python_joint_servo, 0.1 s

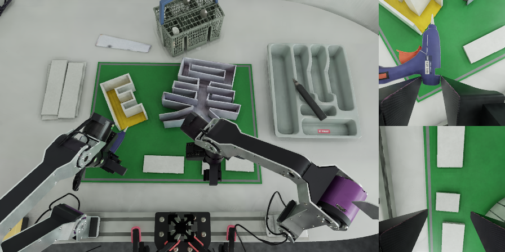R joints 49 97 57 -49 0 -38, 184 -84 70, 0 0 -100, 100 -4 0, 71. L joints -25 67 38 -51 -6 6, 193 228 103, 21 2 -98, -49 -87 -12, 29. Camera 0 -6 861, 35 -2 -94, -1 -100 1
right.servo_j([0.851, 1.687, 0.994, -0.864, -0.003, -0.669])
right.gripper.move(0.071)
left.servo_j([-0.431, 1.164, 0.666, -0.889, -0.110, 0.111])
left.gripper.move(0.029)

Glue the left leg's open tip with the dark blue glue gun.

right.gripper.move(0.072)
left.servo_j([-0.265, 0.972, 0.514, -0.834, -0.009, 0.125])
left.gripper.move(0.000)
